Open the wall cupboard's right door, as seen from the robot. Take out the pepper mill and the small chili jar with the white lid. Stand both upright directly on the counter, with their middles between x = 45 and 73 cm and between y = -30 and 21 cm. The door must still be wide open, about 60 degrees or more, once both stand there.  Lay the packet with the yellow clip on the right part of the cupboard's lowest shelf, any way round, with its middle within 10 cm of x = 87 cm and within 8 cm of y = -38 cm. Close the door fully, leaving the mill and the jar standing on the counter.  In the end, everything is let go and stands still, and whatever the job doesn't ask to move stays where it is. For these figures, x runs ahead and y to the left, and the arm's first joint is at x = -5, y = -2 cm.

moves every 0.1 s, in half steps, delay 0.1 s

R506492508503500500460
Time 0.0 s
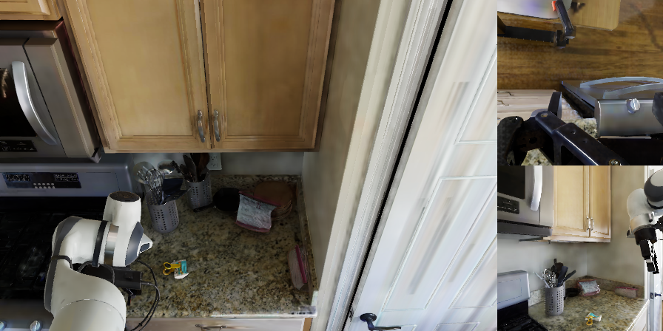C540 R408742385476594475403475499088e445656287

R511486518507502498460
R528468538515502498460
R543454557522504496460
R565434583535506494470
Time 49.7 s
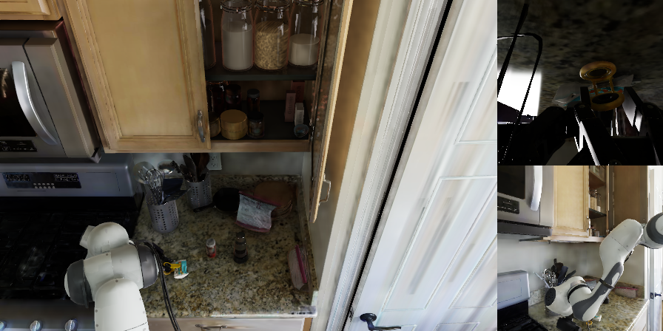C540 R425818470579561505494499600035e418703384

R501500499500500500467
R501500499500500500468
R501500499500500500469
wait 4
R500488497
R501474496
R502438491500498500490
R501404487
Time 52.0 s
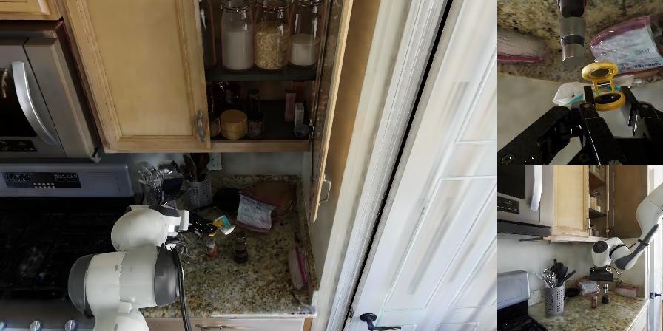C540 R473766480567560544447496585031e443663354

R609352507498452496490
R601346510498452493490
R587350511498454493490
R576358511500458494490
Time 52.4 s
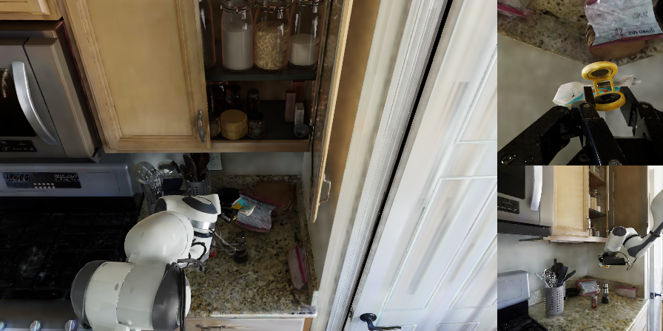C540 R490749482556560557431496572031e449658343

R560372514500464494490
R548384516501470496490
R538398515501474496490
R531408514501478496490
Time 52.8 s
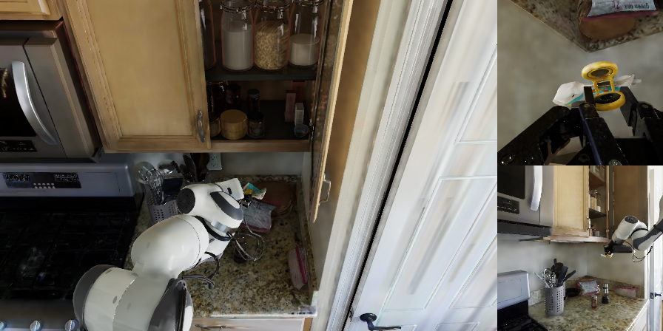C540 R501729483543559568417497556031e451656336

R525418511503480494490
R520424507500482494490
R516430506500482494490
R510432504500482497490
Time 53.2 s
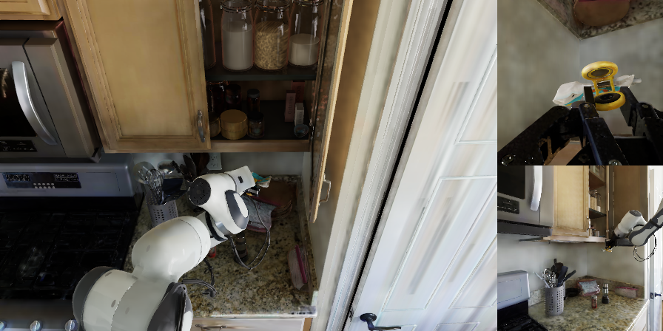C540 R506718485538558572412497548031e451655335

R507430504501482496490
R506430503501482496490
R507422504500482494490
R507416507498480496490
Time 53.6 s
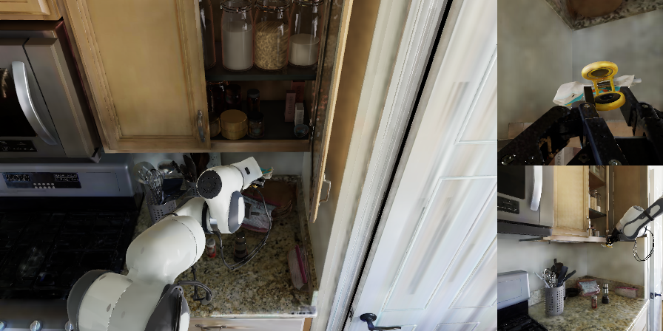C540 R508710485532557575409497541031e450655333

R509400508497476497490
R509386511499470499490
R509364508499466499490
R507348504499460499490
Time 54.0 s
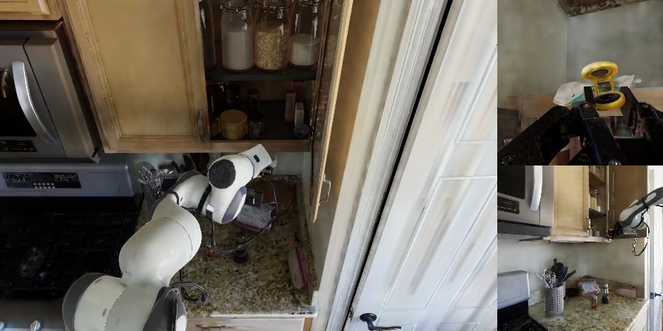C540 R511699485527557578406498534031e449654331

R524358516499464499490
R538372529501466499490
R545424548501476499490
R548470570501482499490
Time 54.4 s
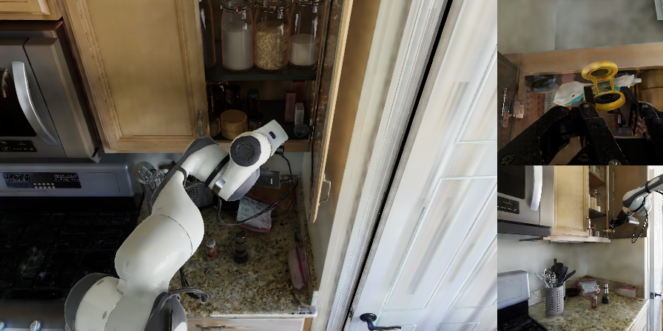C540 R517677484515557581402499519031e450654331

R534500570500488500490
R519510563500488500490
R505500545500490500490
R496488529501490501490
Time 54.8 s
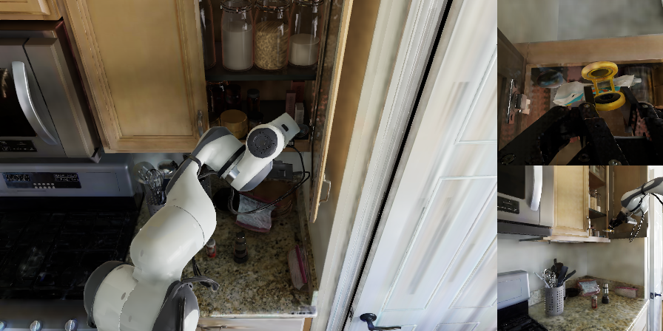C540 R524678491514557581401500517031e454657338

R490480518501490501490
R488480513501490501490
R488482511501490501490
R488484511501490501490
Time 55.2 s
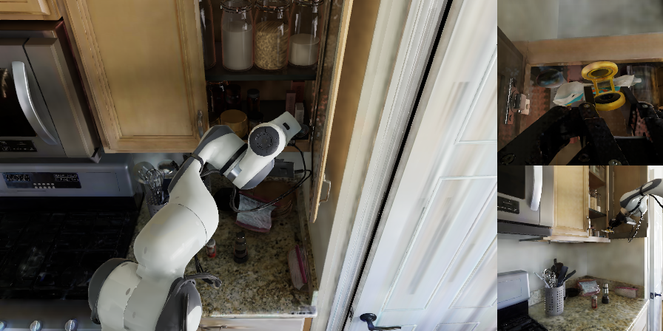C540 R524678492513557581401500517031e455658340

R491488510501494501490
R495494509
R499498507
R499502504
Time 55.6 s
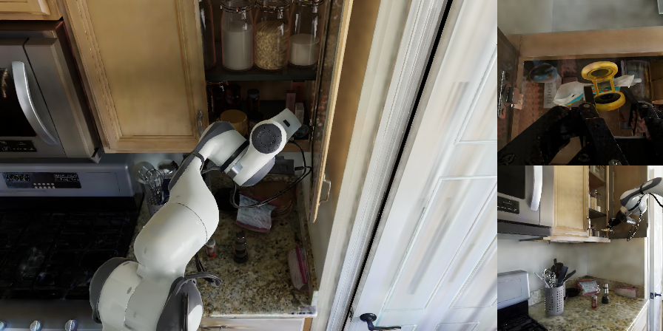C540 R523676493510557582401499513031e456658341

hold
hold
hold
hold
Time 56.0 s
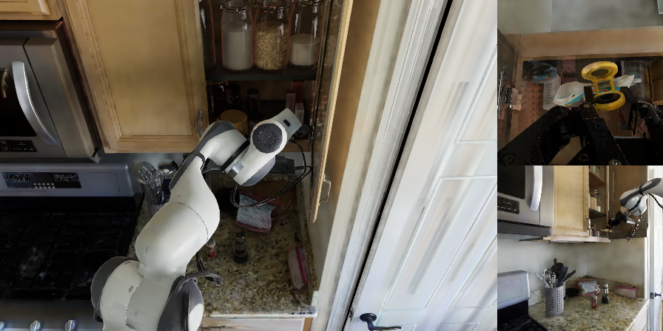C540 R523676494510557582401499513031e456658342

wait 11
R505496510
R510494525
R518496551
R528502576
R537510597
R543516608
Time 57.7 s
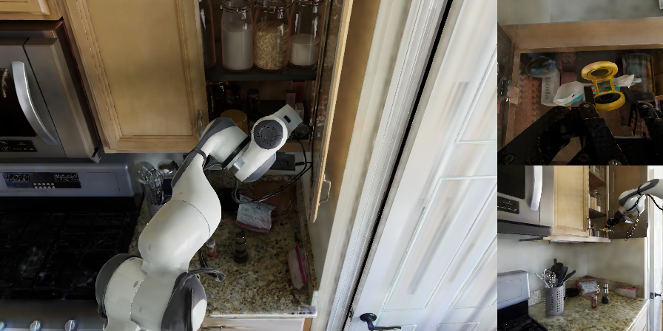C540 R523675498510556582401499512031e458660346

R544520612
R546522611
R540528603
R535534593
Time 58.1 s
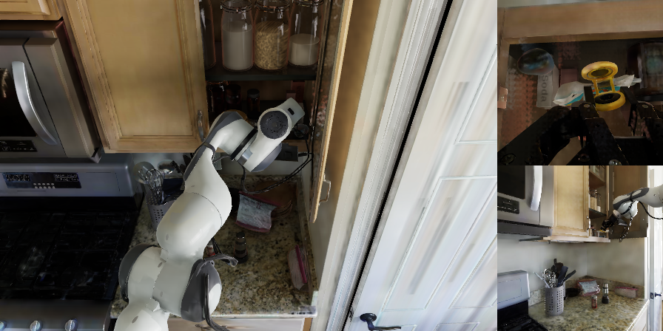C540 R526677510508556582401498511031e463668357

R530542575
R525546560
R518544540
R514540523
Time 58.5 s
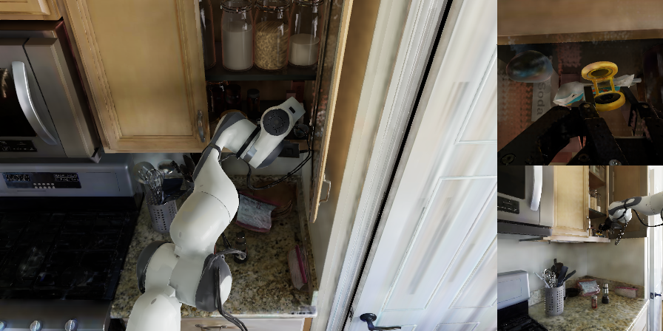C540 R528683521509556582401499511031e467678368

R514528515
R513520509
R515514508
R513512506
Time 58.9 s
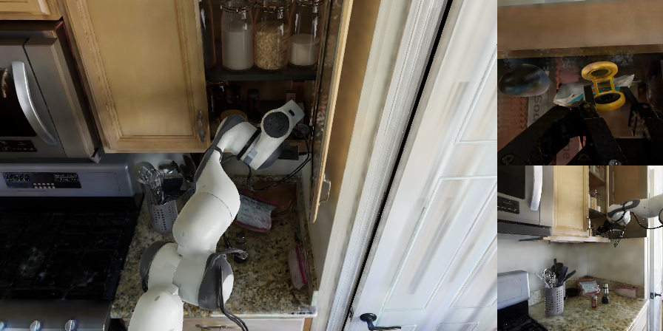C540 R528688523508557582401498511031e468680370

R514510505
R514510505
R516510503
R516510503
R513510504
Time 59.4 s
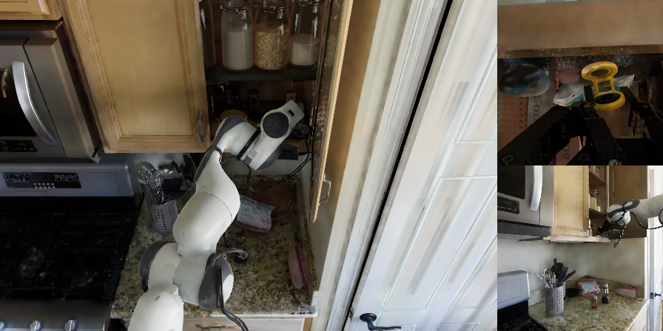C540 R529688524509557582401499511031e468681370

R511508502
R507504501
R504500498
hold
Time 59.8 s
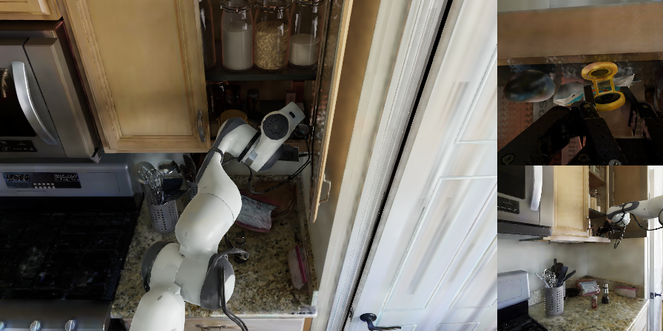C540 R530690524510557582401499513031e469681370

hold
hold
R497498500500498500519
R499498499500498500519
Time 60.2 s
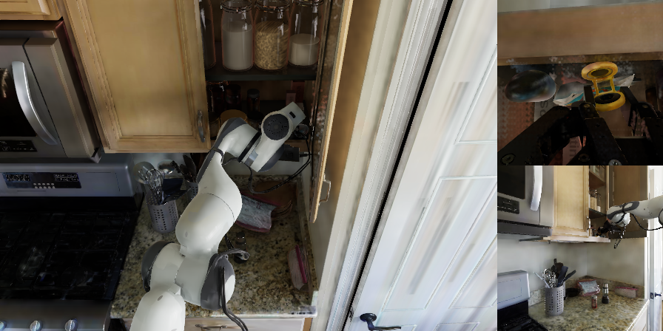C540 R530689524510557582401499513031e469681370

R500498500500498500519
R500498500500500500513
hold
hold
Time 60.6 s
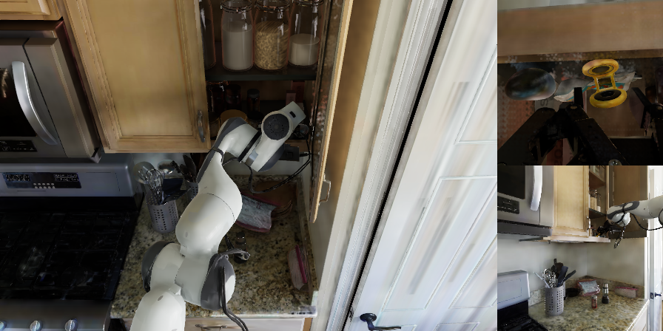C540 R530689524510557582401499513050e469681370

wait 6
R499488499
R498472496
R499446486
R502426477
R490436445494510500500
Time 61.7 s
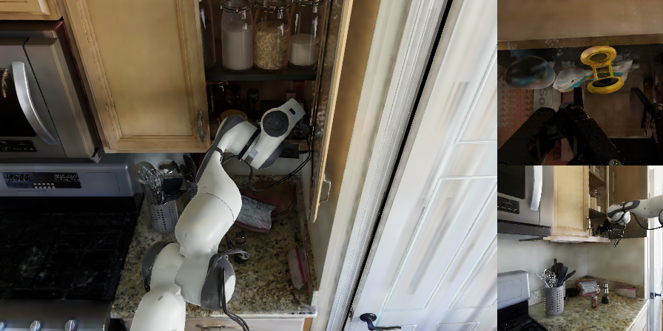C540 R530684524510556582401499513050e468681370

R481454416493518502500
R468466401489524503500
R460470395489526503500
R462474404490524505500
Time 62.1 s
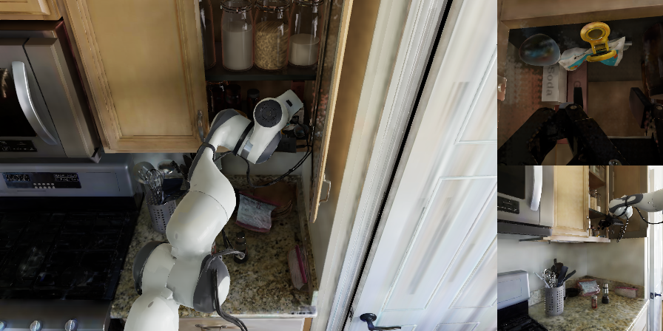C540 R528675517516558580402500520050e465675365

R470480417493520505500
R482492436495516503500
R490500451496512502500
R495508466497508503500
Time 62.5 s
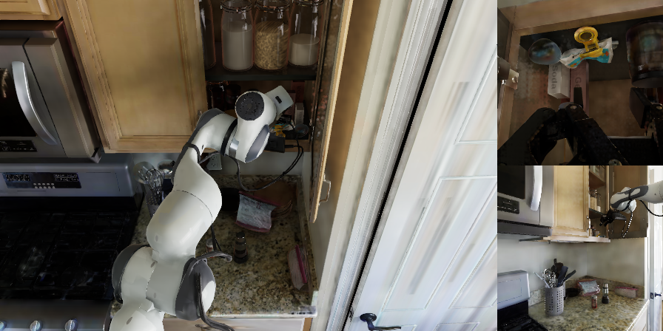C540 R524670508522560577404500528050e460667357

R499510475
R499510480
R499508483
R499504483
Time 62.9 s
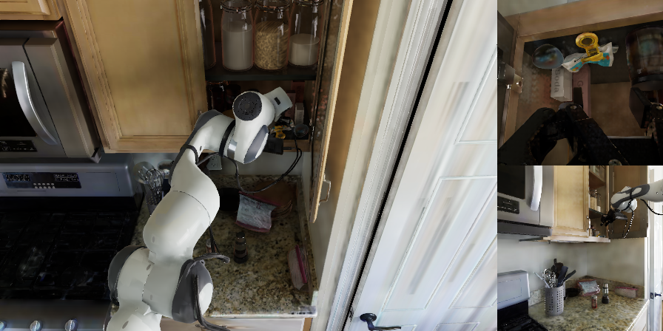C540 R523670506523561576405499530050e458665354

R499502486
R499502486
R498502490
R498502496
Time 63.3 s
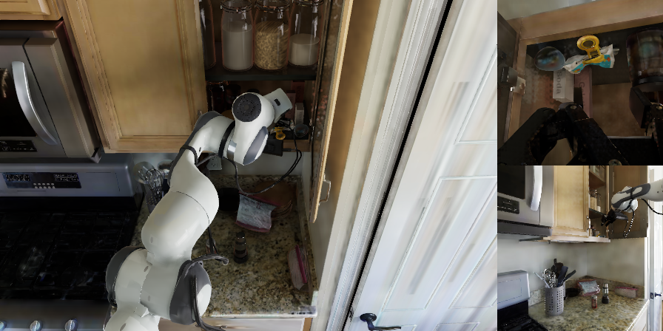C540 R523670504524561575405499531050e458664353

R499502499
hold
hold
hold
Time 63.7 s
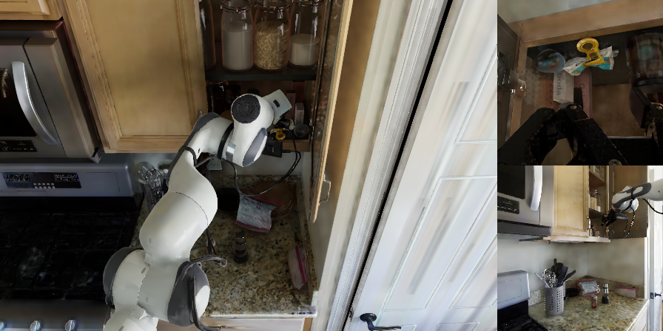C540 R523671504524561575405499531050e457663352

hold
hold
R497510489501500499476
R492522476501500499476
R477526445504502498479
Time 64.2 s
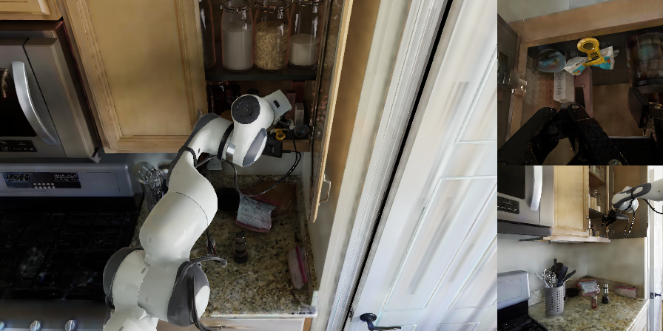C540 R523671504525561576405499532042e457663351

R463522416504502498488
R447516383504502498500
R436514359506502500500
R433514335506500500500
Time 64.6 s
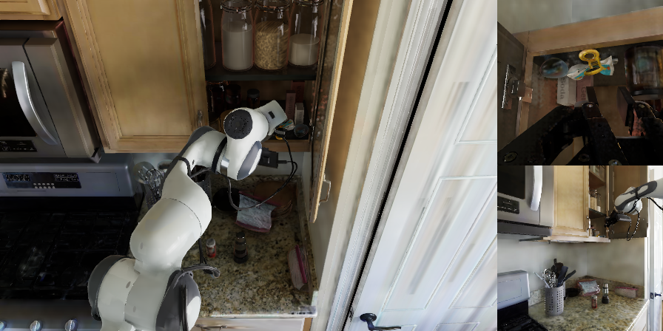C540 R520673495527557577406500533026e453658341

R433518320507498498500
R444518302507496498500
R453518292507492498500
R470514285508486497500
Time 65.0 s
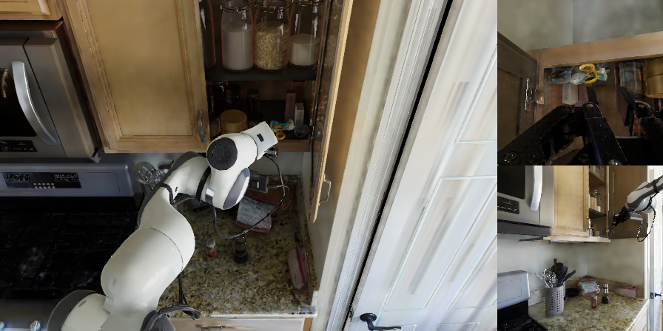C540 R513673473528554579406499534026e447653317

R481510284508482497500
R487502287508478497500
R484494290510476498500e480576291
R510488305510470498500e500584317
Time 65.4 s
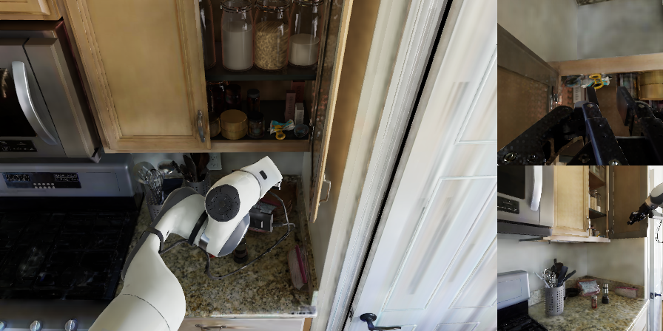C540 R514674442525550583405499530026e444656288

R537482318510466498500
R582478367510464498500
R610474413511462499500
R627474466510460498500
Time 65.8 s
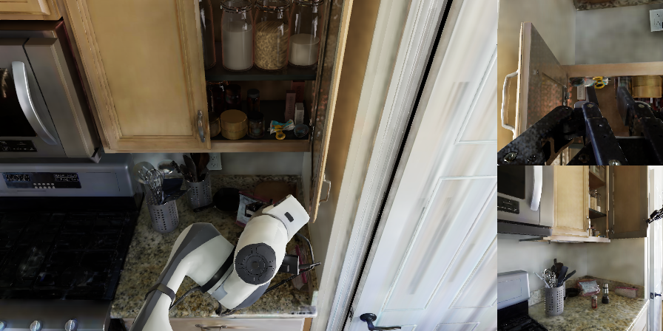C540 R523675415516547587402499518026e447667266

R639466501508462497500
R645460509507464495500
R649454504508468494500
R630456523507474493500
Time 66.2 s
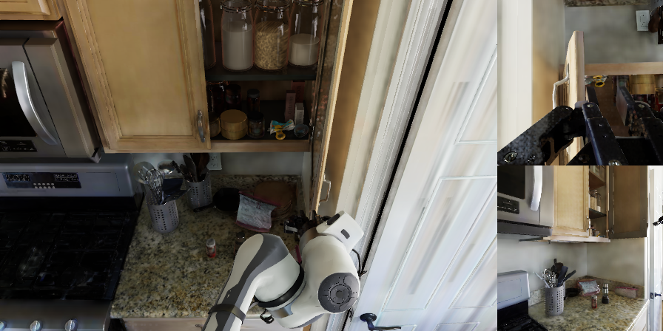C540 R543677411499544590400496501026e465671266

R609458544505480491500
R563460556504486490500
R529460558504490490500
R512456538501494490500
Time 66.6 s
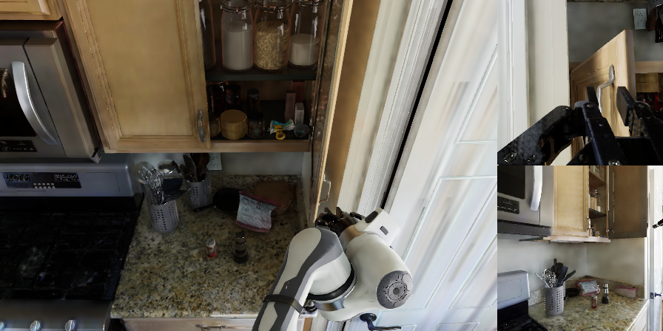C540 R556679417491542590400495492026e479672273

R512454516501498490500
R518452500504500490500
R519452493505500491500
R519454493505498491500
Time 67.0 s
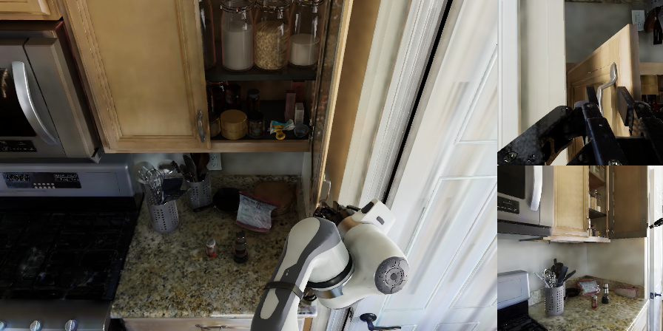C540 R555679421490543590401495491026e481671277

R518456492505498491500
R514462494504498493500
R510474495
R504488498
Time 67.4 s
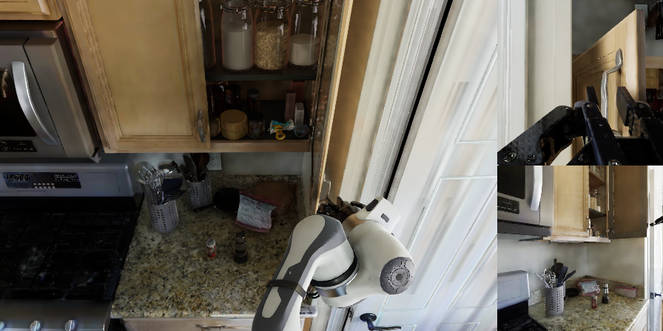C540 R557674420490541591401498490026e480670278

hold
R500504497
R500506497
R500504497
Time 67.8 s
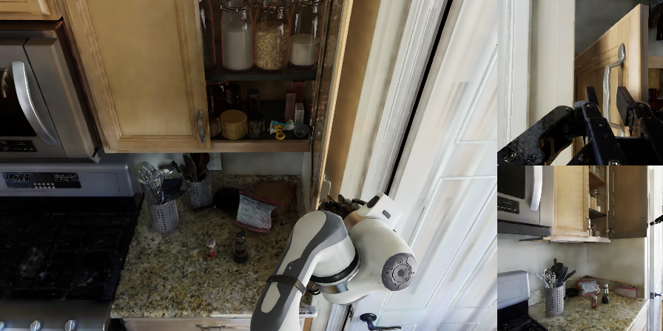C540 R558673421491541591401500490026e480669279

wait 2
R496500499
R496500499
R493500505
R491500510
R489500515
R490500520
R490500526
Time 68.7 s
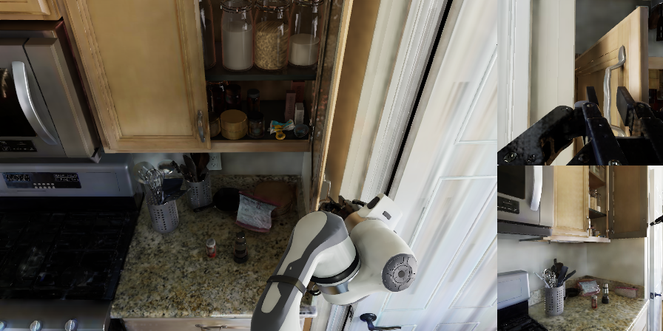C540 R558674421490542590401499490026e480669279

R493500526
R496500529
R499500528
R502500528
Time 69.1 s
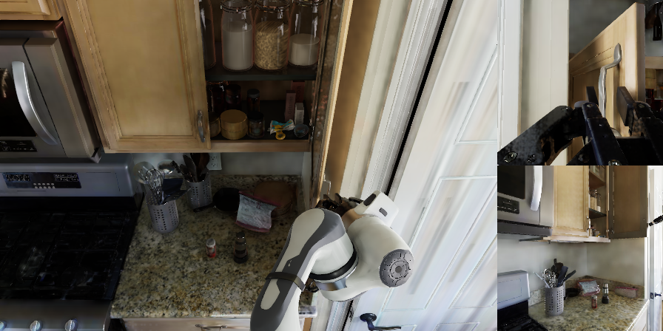C540 R556674423489542590401499488026e480669280

R506500529
R507498531
R509498529501506499500
R510496528501506499500
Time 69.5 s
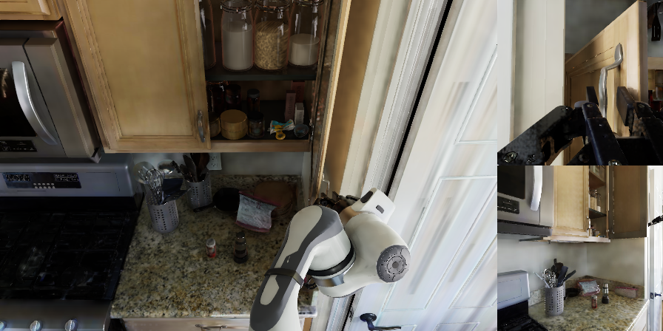C540 R555674425488542590401499487026e480668281

R510496528501506499500
R511496523501506501500
R514494520501506501500
R514492518503506500500
